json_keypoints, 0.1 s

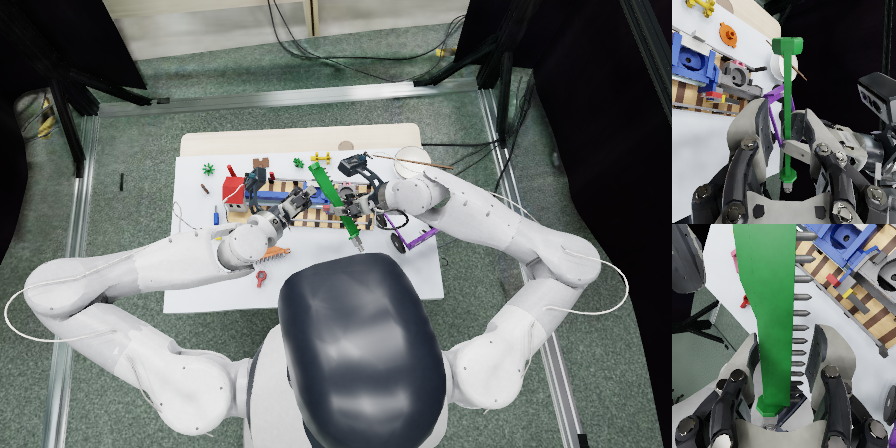R 408 -25 222, 18 67 -72, 51 -69 -52, 43. L 436 56 275, 70 -57 -43, 6 -55 83, 28. Camera 9 16 1235, 33 -2 -94, -5 -100 0
{"right": {"points": [387.2, -106.2, 308.1, 392.1, -3.7, 238.3, 424.6, -47.1, 205.6]}, "left": {"points": [352.5, 124.3, 327.2, 437.7, 42.5, 295.3, 434.7, 68.7, 255.5]}}

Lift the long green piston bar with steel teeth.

{"right": {"points": [387.2, -106.2, 308.1, 403.2, -18.6, 227.1, 413.5, -32.3, 216.8]}, "left": {"points": [354.9, 118.8, 323.0, 440.2, 37.3, 291.1, 437.5, 63.0, 252.2]}}
